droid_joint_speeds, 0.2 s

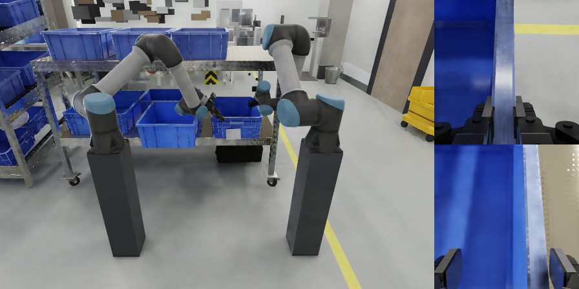R joints -173 -39 114 -210 -95 4, 661 -282 178, 72 1 -70, 1 -100 0, 60. L joints -226 -32 96 -192 -120 33, 519 -49 154, 0 -74 -68, -100 0 0, 11. Camera -1045 -3 758, 89 -1 -45, -1 -100 0

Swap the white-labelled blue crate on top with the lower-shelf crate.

[0.00, 0.01, 0.03, -0.10, 0.00, -0.01, 0.30, 0.06, 0.06, -0.18, 0.16, -0.04, 0.06, 1.00]
